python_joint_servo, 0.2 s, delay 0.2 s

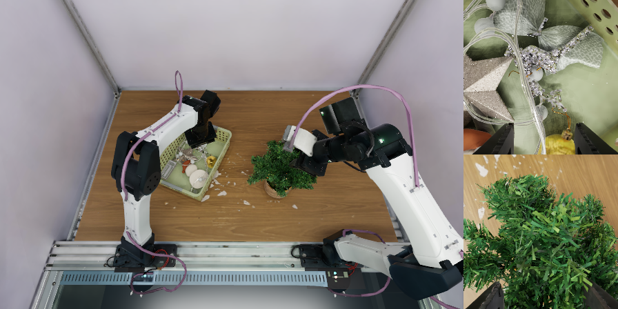R joints 25 68 83 -76 -14 -43, 219 -159 273, 34 42 -84, 91 -37 19, 47. L joints -27 118 99 -64 -9 -48, 390 137 83, 17 8 -98, 37 -93 -1, 36. Camera -112 19 849, 51 0 -86, 0 -100 0
right.servo_j([0.429, 1.180, 1.451, -1.319, -0.243, -0.748])
right.gripper.move(0.047)
left.servo_j([-0.467, 2.056, 1.724, -1.116, -0.154, -0.836])
left.gripper.move(0.036)

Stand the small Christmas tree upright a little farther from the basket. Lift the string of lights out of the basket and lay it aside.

right.servo_j([0.437, 1.183, 1.389, -1.250, -0.237, -0.713])
right.gripper.move(0.046)
left.servo_j([-0.447, 2.068, 1.673, -1.052, -0.154, -0.809])
left.gripper.move(0.035)
